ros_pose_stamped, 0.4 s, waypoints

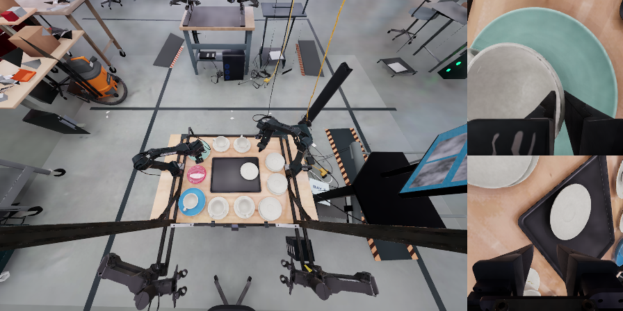R 160 -204 129, -49 27 -83, -71 43 56, 30. L 162 292 59, 34 -15 -93, -88 -39 -27, 6. Camera -301 4 1055, 41 0 -91, 0 -100 0
right_pose: {position: {x: 0.1604, y: -0.2044, z: 0.1287}, orientation: {x: 0.474, y: -0.831, z: -0.249, w: 0.150}}
right_gripper: {position: 0.0301}
left_pose: {position: {x: 0.1625, y: 0.2915, z: 0.0594}, orientation: {x: -0.811, y: 0.553, z: -0.188, w: 0.037}}
left_gripper: {position: 0.0060}

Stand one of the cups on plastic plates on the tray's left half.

right_pose: {position: {x: 0.1604, y: -0.2044, z: 0.1287}, orientation: {x: 0.474, y: -0.831, z: -0.250, w: 0.150}}
right_gripper: {position: 0.0304}
left_pose: {position: {x: 0.1620, y: 0.2909, z: 0.1000}, orientation: {x: -0.811, y: 0.552, z: -0.188, w: 0.038}}
left_gripper: {position: 0.0000}
